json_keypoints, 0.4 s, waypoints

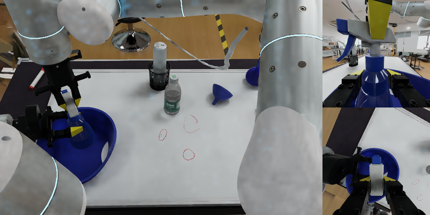R 590 284 208, -1 1 -100, 47 -88 -1, 26. L 588 277 132, 26 -96 -13, -96 -26 0, 53. Camera 69 33 813, 64 -2 -76, -2 -100 2
{"right": {"points": [590.7, 282.6, 327.9, 578.8, 303.9, 208.2, 600.3, 263.3, 207.6]}, "left": {"points": [556.9, 392.1, 147.7, 553.1, 267.7, 132.4, 623.3, 286.9, 132.2]}}

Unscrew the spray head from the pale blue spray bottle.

{"right": {"points": [589.6, 286.3, 328.6, 578.5, 289.4, 208.7, 597.6, 283.4, 208.5]}, "left": {"points": [572.8, 395.7, 147.8, 572.0, 275.8, 131.0, 603.5, 279.8, 130.8]}}
